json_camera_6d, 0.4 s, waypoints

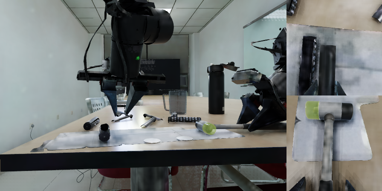R 248 68 440, -71 70 -6, -10 -1 100, 42. L -47 33 393, -14 88 45, 97 2 26, 17. Camera 97, -1 -100 -2
{"right": {"position": [0.248, 0.068, 0.440], "rotation": [-0.698, -0.712, -0.078, -0.098, -0.013, 0.995], "gripper": 0.042}, "left": {"position": [-0.047, 0.033, 0.393], "rotation": [-0.219, -0.475, 0.853, 0.966, 0.018, 0.258], "gripper": 0.017}}

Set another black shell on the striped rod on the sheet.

{"right": {"position": [0.249, 0.068, 0.440], "rotation": [-0.698, -0.712, -0.078, -0.098, -0.013, 0.995], "gripper": 0.042}, "left": {"position": [-0.052, 0.031, 0.393], "rotation": [-0.236, -0.491, 0.839, 0.957, 0.031, 0.288], "gripper": 0.000}}
